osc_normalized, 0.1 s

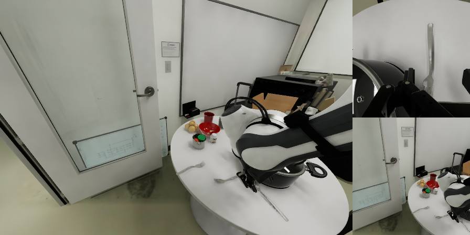R 447 208 87, -44 -30 -84, 25 86 -44, 69. Camera 410 657 537, 72 -51 -47, -57 -82 1

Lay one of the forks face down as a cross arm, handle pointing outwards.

[-0.003, -0.004, -0.019, 0.000, 0.000, 0.000, -0.47]
